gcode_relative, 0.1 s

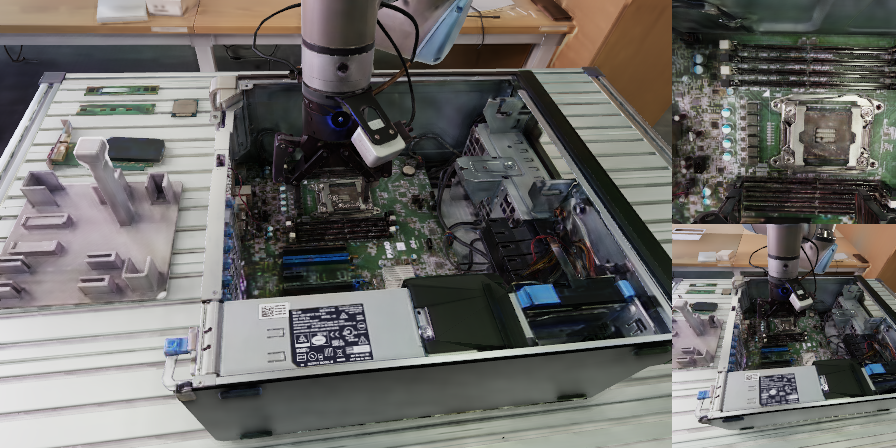R 363 -56 64, 18 0 -98, 0 100 0, 87. Camera 741 -125 493, -62 13 -78, 12 99 7

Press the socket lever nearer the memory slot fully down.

G91 G1 X1.4 Y-0.1 Z3.7 A0.1 B0.4 C0.0 S87.4
